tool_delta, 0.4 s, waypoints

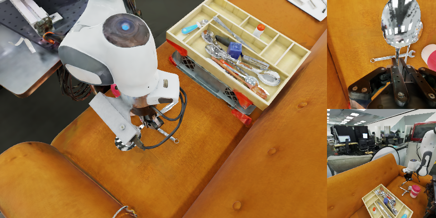R -51 569 248, 2 100 -1, -67 2 74, 9. Camera 730, -1 89 46, 100 1 0

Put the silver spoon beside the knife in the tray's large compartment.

R439514435500498526491
